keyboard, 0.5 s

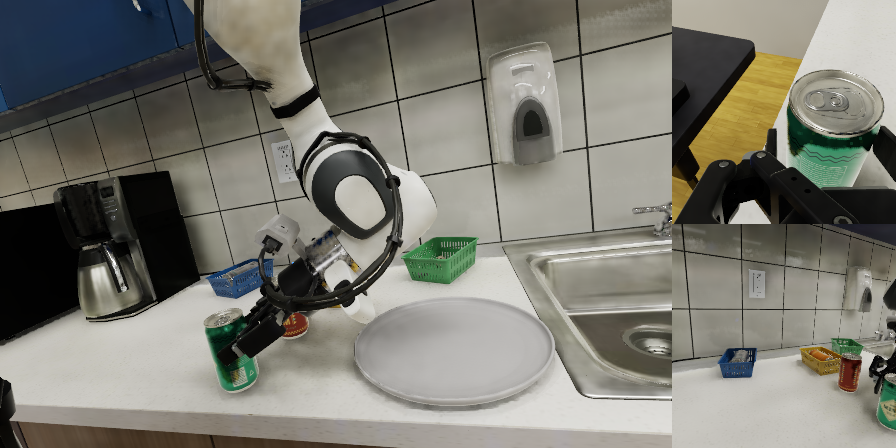R -197 224 469, -89 45 -3, -3 0 100, 73. Camera 287, -3 17 98, 98 20 0

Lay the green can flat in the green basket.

> f1 x40
